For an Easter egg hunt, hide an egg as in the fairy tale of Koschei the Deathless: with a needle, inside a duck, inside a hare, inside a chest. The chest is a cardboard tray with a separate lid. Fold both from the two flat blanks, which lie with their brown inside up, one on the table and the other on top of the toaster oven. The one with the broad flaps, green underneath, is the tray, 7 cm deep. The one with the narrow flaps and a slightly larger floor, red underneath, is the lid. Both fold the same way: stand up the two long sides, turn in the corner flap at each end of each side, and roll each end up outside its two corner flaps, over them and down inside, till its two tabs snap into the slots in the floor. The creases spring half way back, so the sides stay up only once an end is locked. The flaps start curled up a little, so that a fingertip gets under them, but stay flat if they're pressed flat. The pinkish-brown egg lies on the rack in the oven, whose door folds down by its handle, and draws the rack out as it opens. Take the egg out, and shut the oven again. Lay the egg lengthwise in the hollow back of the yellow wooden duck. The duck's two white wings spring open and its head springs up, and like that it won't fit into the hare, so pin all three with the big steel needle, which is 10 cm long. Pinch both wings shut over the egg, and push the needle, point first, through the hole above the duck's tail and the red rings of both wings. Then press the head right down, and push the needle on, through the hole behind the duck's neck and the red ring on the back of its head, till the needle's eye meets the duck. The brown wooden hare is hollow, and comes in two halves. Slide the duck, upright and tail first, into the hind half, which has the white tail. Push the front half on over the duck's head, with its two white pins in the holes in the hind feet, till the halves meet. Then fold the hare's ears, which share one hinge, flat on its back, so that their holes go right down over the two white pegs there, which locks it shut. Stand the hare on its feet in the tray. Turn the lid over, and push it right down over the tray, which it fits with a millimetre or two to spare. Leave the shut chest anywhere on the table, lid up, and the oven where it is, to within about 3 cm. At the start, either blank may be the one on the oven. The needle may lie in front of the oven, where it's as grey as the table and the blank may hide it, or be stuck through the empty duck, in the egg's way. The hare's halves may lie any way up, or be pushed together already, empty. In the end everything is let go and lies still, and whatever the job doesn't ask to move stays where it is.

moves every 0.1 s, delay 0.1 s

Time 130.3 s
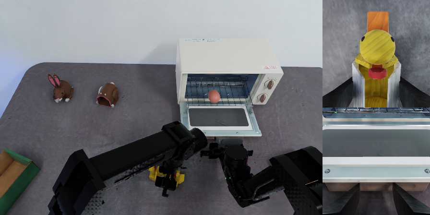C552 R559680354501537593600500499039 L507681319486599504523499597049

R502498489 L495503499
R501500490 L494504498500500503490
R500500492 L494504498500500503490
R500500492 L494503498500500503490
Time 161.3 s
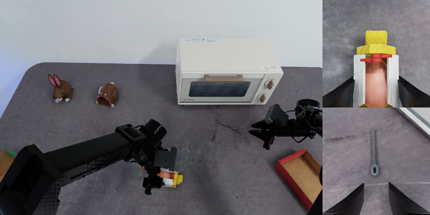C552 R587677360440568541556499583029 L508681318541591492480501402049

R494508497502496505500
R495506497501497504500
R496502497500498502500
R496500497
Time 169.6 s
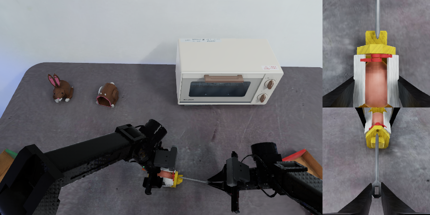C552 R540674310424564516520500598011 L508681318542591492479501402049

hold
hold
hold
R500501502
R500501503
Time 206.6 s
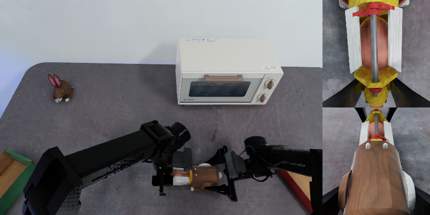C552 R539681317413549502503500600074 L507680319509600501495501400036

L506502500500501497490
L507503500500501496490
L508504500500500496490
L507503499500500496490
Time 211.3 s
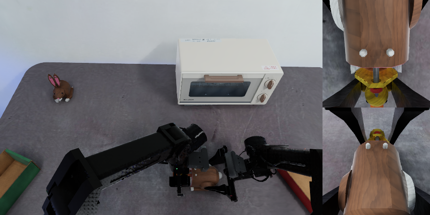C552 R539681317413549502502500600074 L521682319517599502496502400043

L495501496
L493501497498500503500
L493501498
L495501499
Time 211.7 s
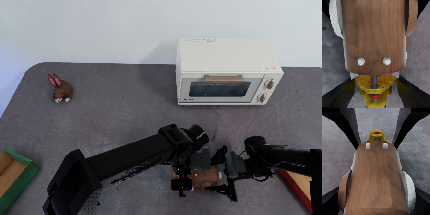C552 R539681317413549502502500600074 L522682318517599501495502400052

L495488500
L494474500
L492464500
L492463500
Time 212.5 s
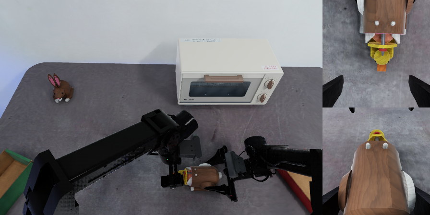C552 R539681317413549502502500600074 L513669322518598504503503400084

L474501521505487494500
L476500520505488495500
L476499522505487495500
L473500523505487494500
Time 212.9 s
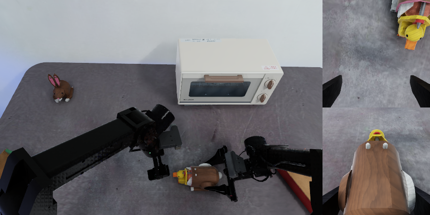C552 R539681317413549502502500600074 L502670329522597512520507402085

L473500522505487495500
L475499522505488494500
L474499522506487494500
L474499522505488495500
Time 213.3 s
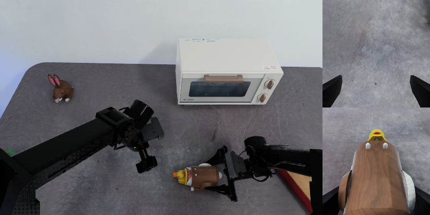C552 R539681317413549502502500600074 L491670337525594521537511408085

L474498522506488495500
L473499522506487494500
L474499521505488494500
L475498522506488495500
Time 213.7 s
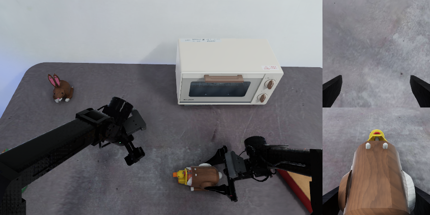C552 R539681317413549502502500600074 L480671345526591531552513416085

L473498523506487494500
L474498522506488495500
L473498522506488495500
L473498523507488494500
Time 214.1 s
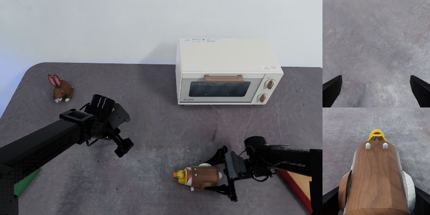C552 R539681317413549502502500600074 L469671353526588540566515426085

L473498522506488495500
L473498523507488495500
L472499523507487495500
L472500522506488495500
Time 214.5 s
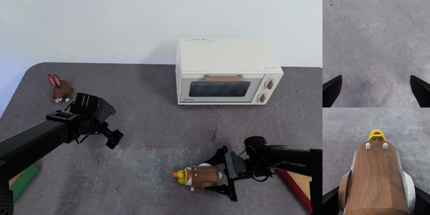C552 R539681317413549502502500600074 L458671361524583551577515439085

L472499522506488495500
L471499523507488495500
L472500522507488495500
L471499522507488495500
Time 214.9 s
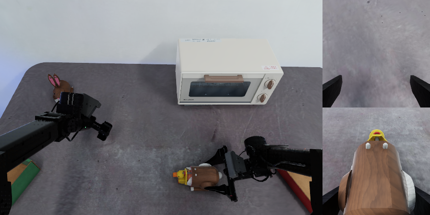C552 R539681317413549502502500600074 L446671369519578560587515453085

L470499523507488495500
L471498523507488495500
L471497524508488495500
L470496525509488496500
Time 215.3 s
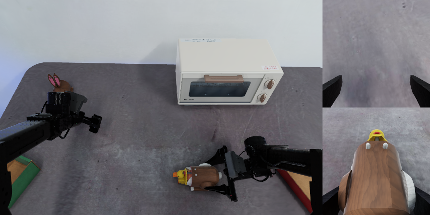C552 R539681317413549502502500600074 L435672376514573567594512468085

L470496524509488496500
L470496524509488496500
L468496525509487496500
L468496524509487497500
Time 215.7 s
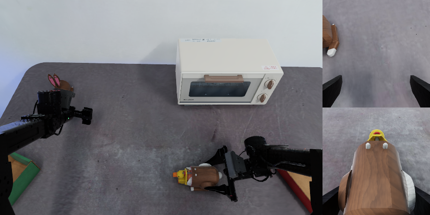C552 R539681317413549502502500600074 L424673384508566575598508483085

L467496524509487497500
L468496524509488497500
L469496522508488497500
L479496515506492498500
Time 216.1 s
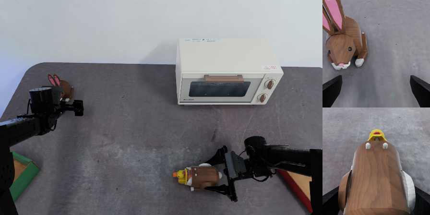C552 R539681317413549502502500600074 L412673393499558581600505498085

L485497513506494499500
L487499514505494499500
L486500514504494499500
L487499512504495499500
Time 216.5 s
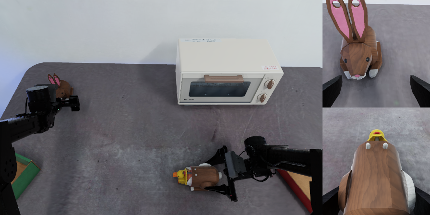C552 R539681317413549502502500600074 L407673397494554584600502506085

L489499510504496500500
L491499508503496500500
L492499508503496500500
L491499508503496500500
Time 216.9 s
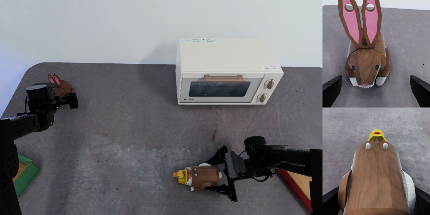C552 R539681317413549502502500600074 L404674401492552585600501509085

L491499507503497500500
L492499506502497500500
L494498504502498500500
L496499502
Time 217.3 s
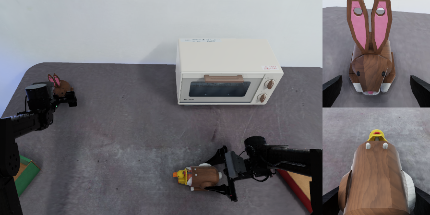C552 R539681317413549502502500600074 L402674403490551585599500512085

L497499501
L498499502
L498499502
L498499501
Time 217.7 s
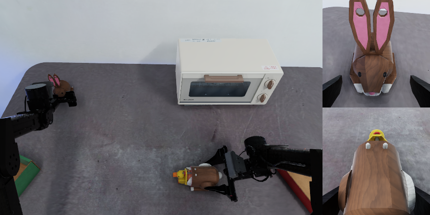C552 R539681317413549502502500600074 L401674403490551586599500512085

L498498501
hold
hold
hold
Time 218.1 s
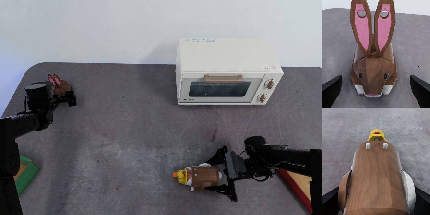C552 R539681317413549502502500600074 L401674403489550586599500513085

hold
L498505509
L496508516
L496511516499501500500
L497508508
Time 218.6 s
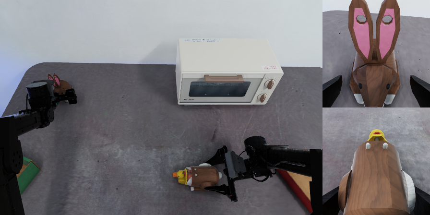C552 R539681317413549502502500600074 L400675407489549586599500513085

L499507506
L501506508
L501507508
L502507506
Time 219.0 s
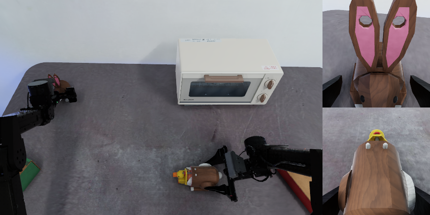C552 R539681317413549502502500600074 L398677411488549586599500513085

L502507506
L502507506
L503507506
L503505504
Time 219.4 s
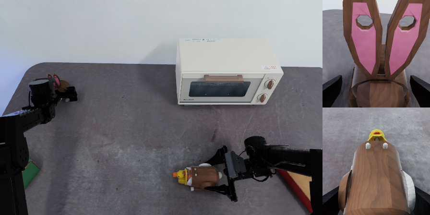C552 R539681317413549502502500600074 L398679413488549586599500513085

L504504502499502501460
L504503500499502500460
L504503500499501500460
L502503500499501500460
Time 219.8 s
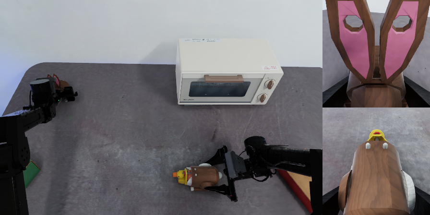C552 R539681317413549502502500600074 L398679414489549586599500513061

L502503500499501500460
L502503499500501500460
L502502499
L502502499
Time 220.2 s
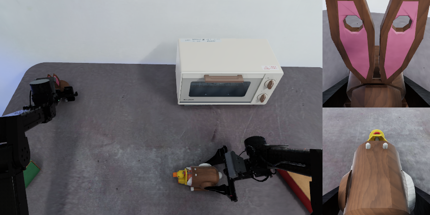C552 R539681317413549502502500600074 L398679414489549586599500512061

L501502499
L501502499
L501502499
L501502499
L501502499
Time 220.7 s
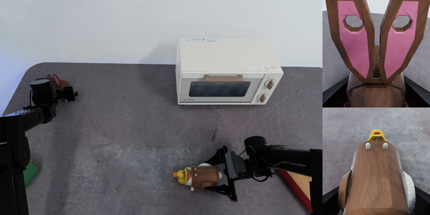C552 R539681317413549502502500600074 L398679414489549587599500512061

L501502499
L501502499
L501502499
L501502499
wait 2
L510488491498505501490
L519474482497510501490
L526476477497514501490
L526479479501515502490
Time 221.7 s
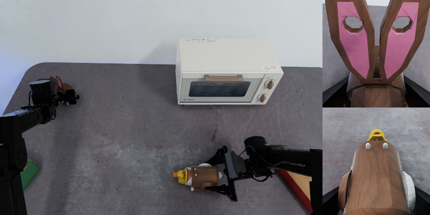C552 R539681317413549502502500600074 L404678408496555584600501504061

L523485482503514503490
L524487482503514502490
L525483483504514502490
L524482484505513502490
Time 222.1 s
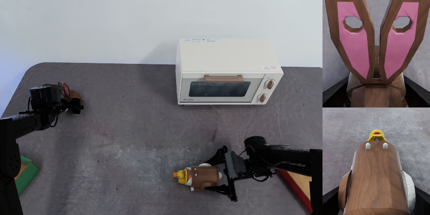C552 R539681317413549502502500600074 L414678397511559580599501485061

L524483484505514502490
L525484483505514502490
L525484483505514501490
L526485482505514501490
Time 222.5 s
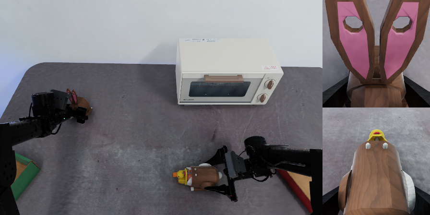C552 R539681317413549502502500600074 L425678388525560576595501468061

L525486481505515501490
L525486482505514501490
L525486482504514501490
L526487481504515500490
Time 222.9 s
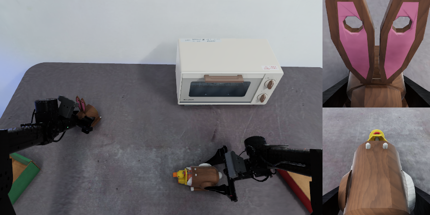C552 R539681317413549502502500600074 L436677378538561569587501451061

L526488481505515500490
L527489481505514500490
L527488480505514500490
L527487481505514499490
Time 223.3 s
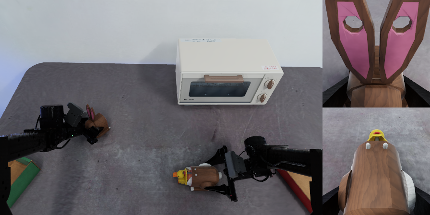C552 R539681317413549502502500600074 L446678368550562560577501436061

L527488481505515499490
L527488480505515498490
L527489479504515498490
L528489479504514498490
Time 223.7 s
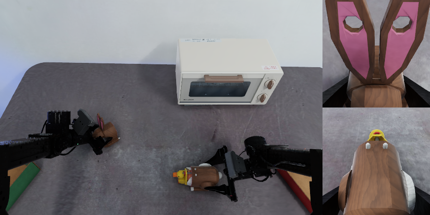C552 R539681317413549502502500600074 L457677357561561550563500423061

L528489479505514498490
L528489479505514497490
L528489479505514497490
L529489479505515497490
